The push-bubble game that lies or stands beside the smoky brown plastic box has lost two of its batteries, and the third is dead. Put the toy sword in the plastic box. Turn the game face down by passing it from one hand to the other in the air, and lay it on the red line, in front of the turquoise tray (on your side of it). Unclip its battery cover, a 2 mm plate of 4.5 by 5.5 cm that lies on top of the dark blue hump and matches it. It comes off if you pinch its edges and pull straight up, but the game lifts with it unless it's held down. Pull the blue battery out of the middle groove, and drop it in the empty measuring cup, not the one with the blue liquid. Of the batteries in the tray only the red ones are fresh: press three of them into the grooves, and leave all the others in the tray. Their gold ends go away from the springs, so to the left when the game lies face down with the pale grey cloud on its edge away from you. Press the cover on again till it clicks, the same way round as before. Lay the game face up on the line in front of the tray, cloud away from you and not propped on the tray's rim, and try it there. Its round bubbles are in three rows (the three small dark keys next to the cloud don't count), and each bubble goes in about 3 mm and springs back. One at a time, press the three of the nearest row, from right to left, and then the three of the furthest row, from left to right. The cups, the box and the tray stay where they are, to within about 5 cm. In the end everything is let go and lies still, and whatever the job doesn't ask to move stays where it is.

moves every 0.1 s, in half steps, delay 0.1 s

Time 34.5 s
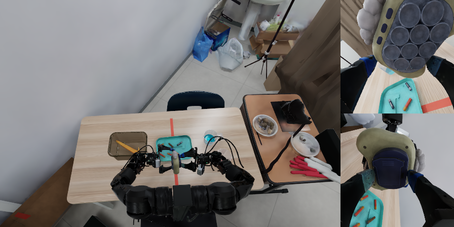C558 R508759337400497494500413549052e584731301 L506765340600492502506559419080e440738298

hold
L500500498500500500514
L500500498500500500513
L500500498500500500512
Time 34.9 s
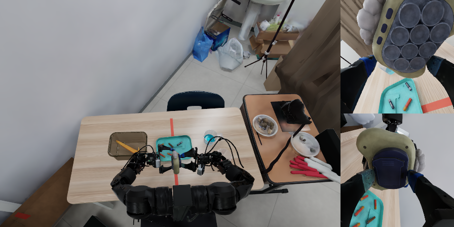C558 R508760336400497493499413549052e584732301 L507764340600491501506559420091e440738299

R502498504 L494506501
R504498502 L494506503
L494504501
L496504502
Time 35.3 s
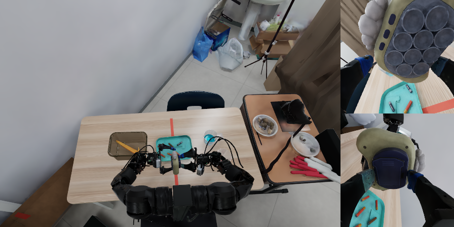C558 R508760336400497493499413550052e583732301 L507764340600491501506559420092e440738298

L470504501
L440506500
L422516500501498506500
L424518498503498510500
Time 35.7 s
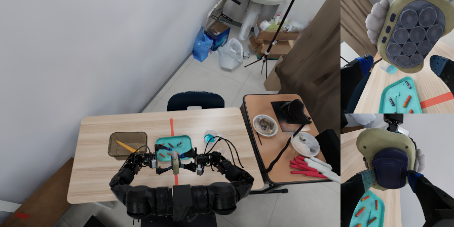C558 R508760336400497494499413550052e584732301 L498765339600491501507559420092e438737298

L450514497501500508500
R498510498493508487490 L465530486506498517474
R496522498487514474490 L472546477511498527474
R497526492483516470490 L467552468513496531463
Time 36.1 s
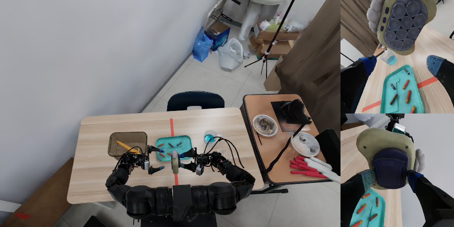C558 R508762337400506500495416554052e586730300 L489771338600503504501564423069e434734296

R495524489485514470490 L469552467513496531476
R497522490485514470490 L471552465513498531464
R497520494485516470490 L471550467515498532475
R497520494485516470490 L469550467515498532465
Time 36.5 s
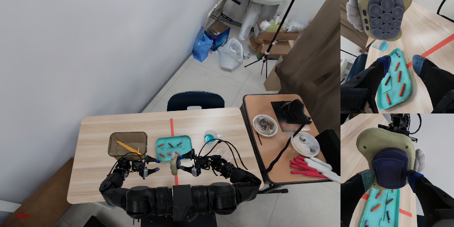C558 R508767336405529510484425564052e590726297 L482781333597524509489571430024e428731290

R495520491485514470490 L470550465513498531476
R495520493485514470490 L482530476506500519490
R494520495487514470490 L497510488
R494518495487514472490
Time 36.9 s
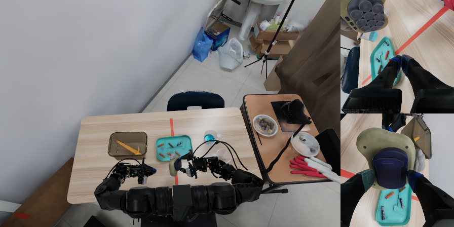C558 R508772335415551516477438575052e591725296 L478787328592537512479572434000e426729286

R492516499487516472490
R490514499489516473490
R488514497489514473490
R490516497487514472490
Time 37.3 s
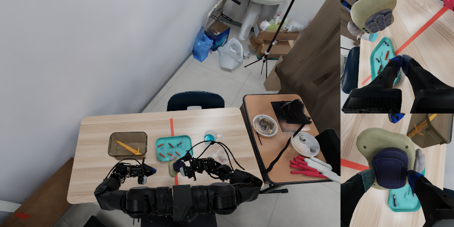C558 R509777334431570519474452584052e589727297 L478787328592537512479572434000e426729286

R490518499487514472490
R490516501489514473490e474510537
R490514501489514473490e471506545
R496520498487514469490
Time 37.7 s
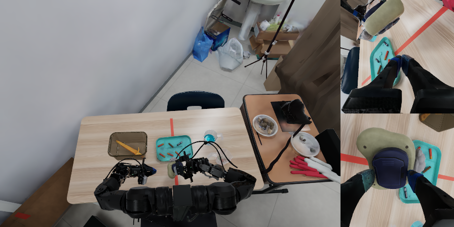C558 R509781333450585518476466591052e583731302 L478788328592537511479572434000e426729286

R494524495487514469490
R492524499487516470490
R496522504487516469490
R496522504487516469490e446512537
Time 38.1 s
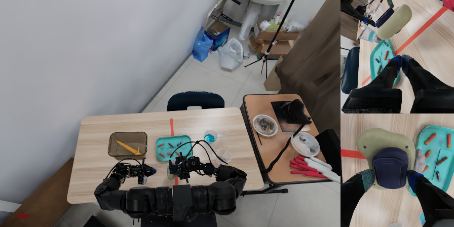C558 R508786332471595512481482596052e575735308 L478788328592537511479572434000e426729286

R496522502487516469490
R498524502487514469490
R496526502487514470490
R498534502491514475490
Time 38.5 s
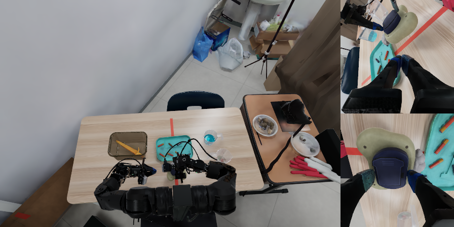C558 R508790331493600504490495599052e564737313 L478788328592537511479572434000e426729286

R500540502492512477490
R502542502495506485490
R502538502499500494490
R502530502
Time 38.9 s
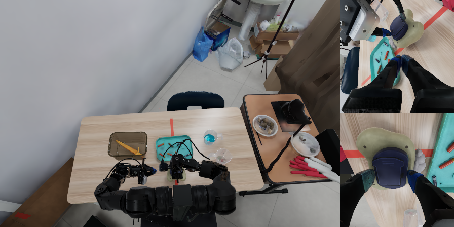C558 R508797331502600500496500600052e558739314 L478788328592537511479572434000e426729286

R500526500
R496520502
R498516502
R500516502
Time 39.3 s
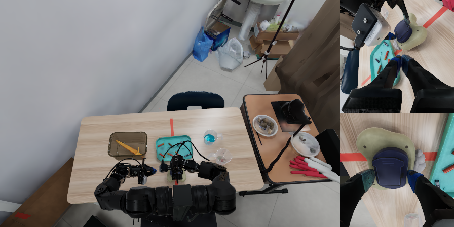C558 R508801331502600500496500600052e557739313 L478788328592537511479572434000e426729286

R500516502
R500516500
R498512500e491512487
R498506502e493510487
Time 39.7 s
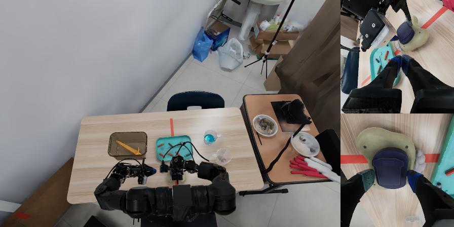C558 R508804331503600501495500600052e557740313 L478788328592537511479572434000e426729286

R498504500
R498504500
R498504500
R498504500
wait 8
R498504500500498500514
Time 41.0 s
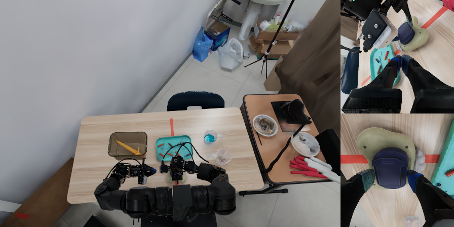C558 R508804331503600500495500600052e556741312 L478788328592537511479572434000e426729286

R498504500500498500510
R498504500500500500509
hold
hold
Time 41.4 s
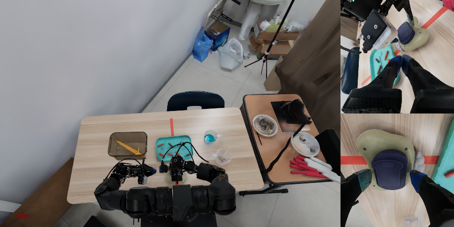C558 R507804331503600500494500600061e556741312 L478788328592537511479572434000e426729286

hold
R504492498501500514500
R504482498499500530500
R508480499499502532495 L526510501
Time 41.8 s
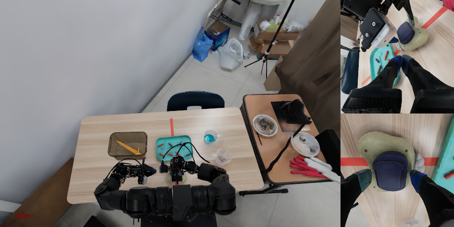C558 R507803330493600500494500600061e559741311 L478788328592537511479572434000e426730286

R504478504499502528495 L548520501
R498480500500500522500 L556518500
R502486502501500512500 L532512499
R500488502501500512500 L524512499
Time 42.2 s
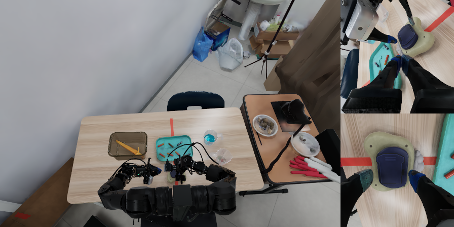C558 R508801330478598499495500600057e567740308 L487790329592537512479573435000e429733287

R500488502501500514500 L522514500
R504488502501500510500 L524514499
R502488504501500508500 L516512500
R500490504501500508500 L512510499
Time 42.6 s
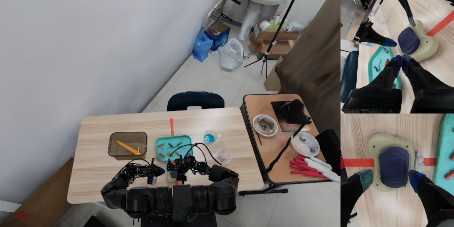C558 R507799330471596498495500600057e570739307 L491792329592536512479573435000e431735288

R502492504501500508500 L512510501
R504492502501500506500 L512510501
R502490504501500506500e513488507 L510510499
R502490504e511486509 L508510499
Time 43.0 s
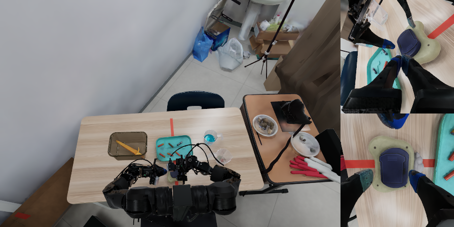C558 R507799330466594498495501600057e572738306 L494794329592536512479573435000e432736289

R502494504 L504508500
R500494504 L500504500
R500494502 L496504500
R500494502 L496504500
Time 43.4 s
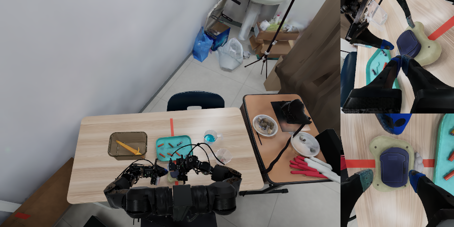C558 R507798330465594498495500600057e573737307 L495794329592536511479573435000e433737289

R502496502 L496504500
hold
hold
hold
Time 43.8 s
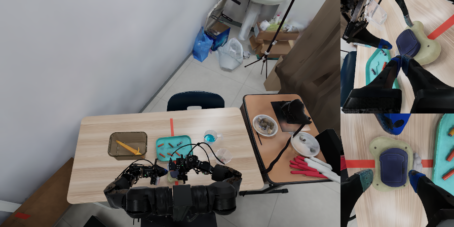C558 R508798330465594498495500600057e573737307 L495795329592537512479572434000e434737289

hold
R500506500 L516508504
R500508498 L529516507
R500510498 L535514508
R500510500500500500495 L519514506
R502512500500500500495 L508514505
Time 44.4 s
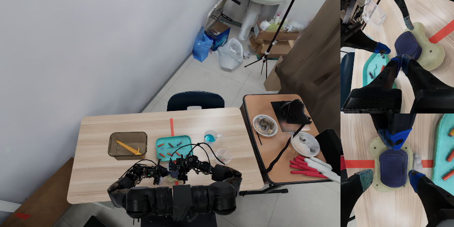C558 R508799330465594499495499600055e573737307 L500798330592537511479572434000e437739291

R500508498 L498516498
R500506498 L496512496
R500504498 L495514493
L497508494
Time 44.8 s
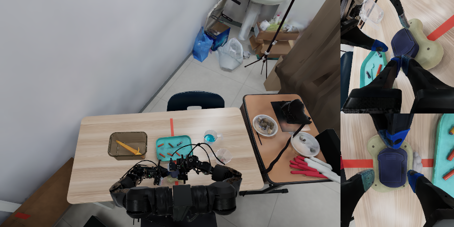C558 R508799331465594499495499600053e573737307 L499800330592537512479573435000e438740291

L497510494
R498502498 L495514493
L493518491
L495516491
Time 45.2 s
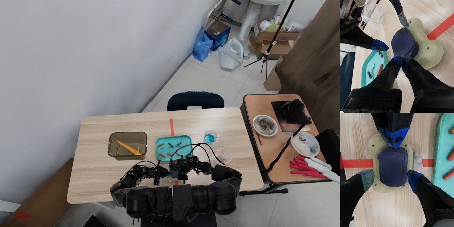C558 R508800330465594499495499600053e573737307 L499801330593535512481574436000e439741291

L495514491
L495514491
L497514492
L497514492
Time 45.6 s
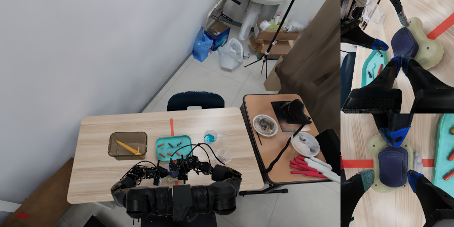C558 R508800330465594499495499600053e573737307 L499801330593534513481574436000e439741291

L497514492
L497512492
L497512492
L497512492
L497512492
L497512492
L497512492
L497512492
L496496500
L497480508
L504484498
L511492489
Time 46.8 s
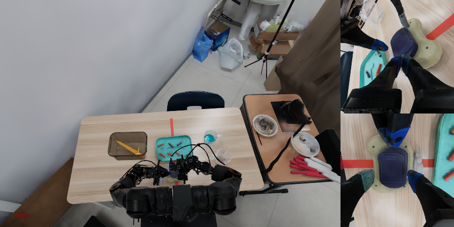C558 R508800330465594499495499600053e573737307 L498800330592538511478572434000e438740291

L515498492
L510500497
L502504500
L498508498
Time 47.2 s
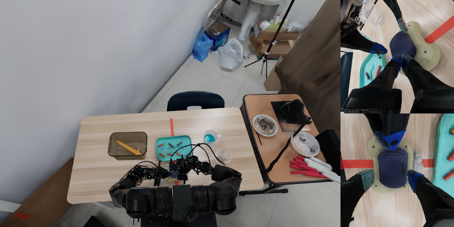C558 R508800330465594499495499600053e573737307 L500800328592537511479573435000e438740290

L494512495
L497512494
L495514491
L491518491
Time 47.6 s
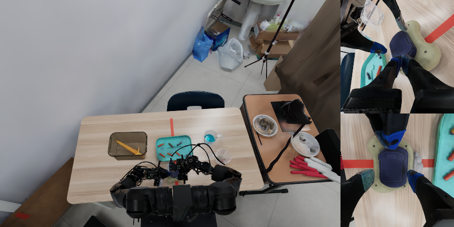C558 R508800330465594499495499600053e573737307 L499801328593535512480574436000e439741291

L489522489
L491522489
L491522489495500506500
L491522489495500508500
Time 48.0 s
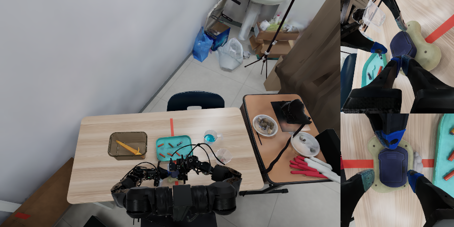C558 R508800330465594499495499600053e573737307 L499801328594532512483575436000e440741291

L491522489495500508500
L491522489495500510500
L491522489495500510500
L491522489495500510500
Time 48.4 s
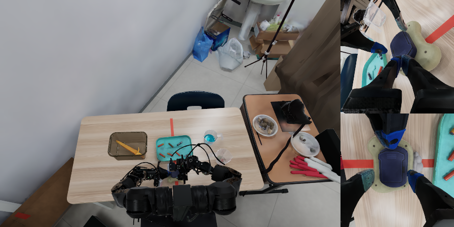C558 R508800330465594499495499600053e572737307 L499801328594532512483575437000e440742291

L491522489495500510500
L491522489495500510500
L491522489495500510500
L491522489495500510500
L491522489495500510500
L491522489495500510500
R498508504499500494500 L491522489495500510500
R496514504497502490500 L491522489495500510500
R502516500497500492500 L491522489495500510500
R511512495 L491522489495500510500
R513510495 L491520489495500510500
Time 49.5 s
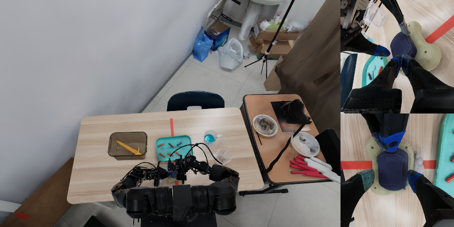C558 R507802331468595498495501600053e570738308 L499801328594532512483575437000e440742291

R510508497 L491520489495500510500
R509506495498500498477 L493520489495500508500
R511506495498500498477 L493520489495500508500
R510506497500502498485 L491522487495500510500
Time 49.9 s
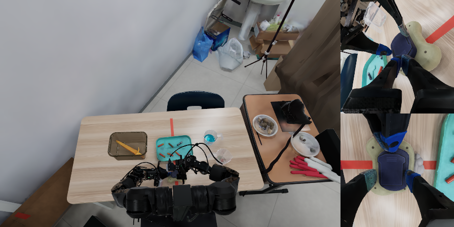C558 R507801330468595497494501600042e570738308 L499801328594532512483575436000e440742291

R516506500500504496488 L491522489495500510500
R514504497498502498488 L493520489495500508500
R512504497498502496488 L493520489495500508500
R506494503 L489522489495500510500
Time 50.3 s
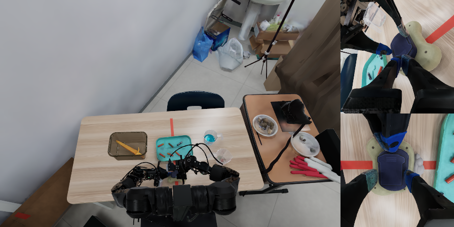C558 R507801330467595498494500600042e570738308 L499801328594532512483575436000e440742291

R497484506500502498490 L489522489495500510500
R495482508 L491522489495500510500
R493480505 L491522489495500510500
R499468506 L491522489495500510500
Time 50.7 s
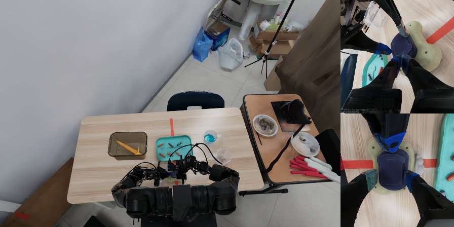C558 R508801330471596497496502600042e571738308 L500800328594531512483575436000e440742291

R503456506 L489522489495500510500
R499464506 L489522489495500510500
R498484504 L489520489495500508500
R504498502 L489520489495500508500
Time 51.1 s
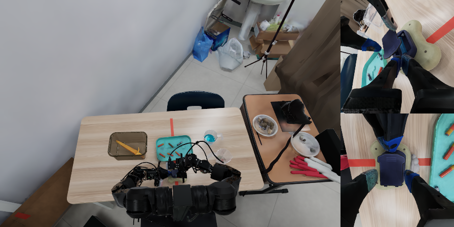C558 R507795331468595498496501600042e572737308 L500801328594532512483575436000e440742291

R504498502 L489520489495500510500
R504500500 L489520489495500510500
L491520489495500510500
L489520489495500508500
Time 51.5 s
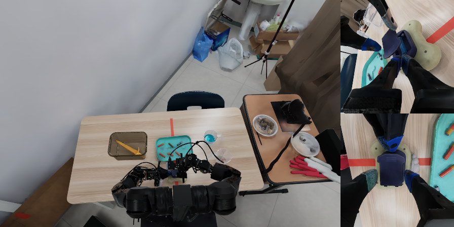C558 R508795331469595498496501600042e572737308 L500801328594532512483575436000e440742291

L489520489495500508500
L489520489495500508500
L491520489495500510500
L491520489495500510500
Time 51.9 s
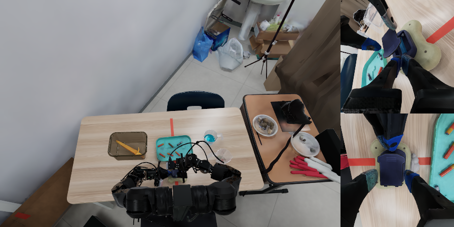C558 R508795331469595498496501600042e572737308 L500801328594532512483575436000e440742291

L489520489495500510500
L489520489495500508500
L489520489495500508500
R530500501500506500490 L489520489495500508500
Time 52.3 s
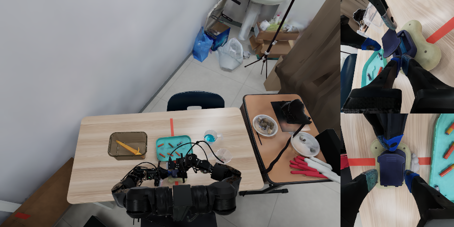C558 R508795331469595498496501600042e574736307 L500801328594532512483575436000e440742291

R560500500502514502490 L489520489495500510500
R568504499502516502490 L491520489495500510500
R565502495500514502490 L489520489495500510500
R566500499502514504490 L489520489495500508500
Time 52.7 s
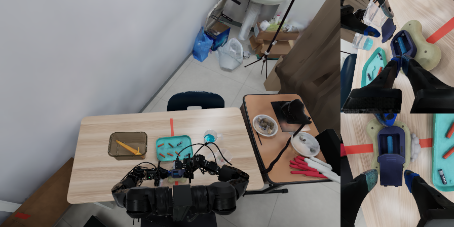C558 R519795330467594501504500600042e582732303 L500801328594532512483575436000e440742291

R566500501502514502490 L489520489495500508500
R564518499500512500490 L489520489495500508500
R556530500500510502490 L489520489495500508500
R544528499500508500490 L491520489495500510500
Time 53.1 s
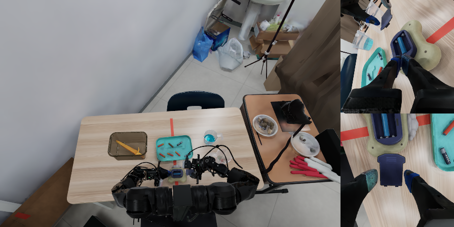C558 R531797331465593505514500599042e588728298 L500801328594532512483575436000e440742291

R522536498 L491520489495500510500
R502540498e489510507 L489520489495500510500
R500544496e487514509 L489520489497500508500
R499538494 L489520489497500508500
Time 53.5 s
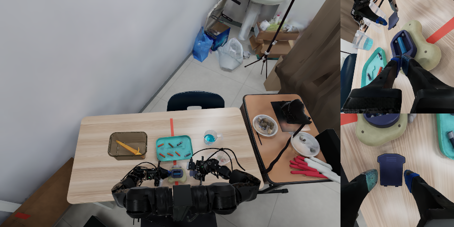C558 R535804330466594505515500599042e588728297 L500801328594532512483575436000e440742291

R496530500 L489520489495500508500
R496524496 L491520489495500508500
R496516496 L491520489495500510500
R496514496 L489520489495500510500
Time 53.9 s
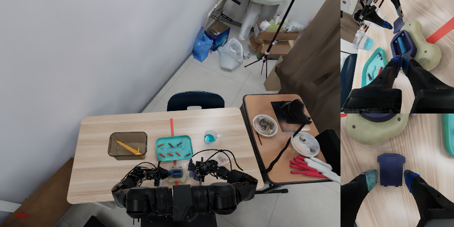C558 R535808331466594506516499599042e587730298 L500801328594532512483575436000e440742291

R496516496 L489520489495500510500
R496520496 L489520489495500508500
R497522494 L489520489495500508500
R496518496 L489520489495500508500
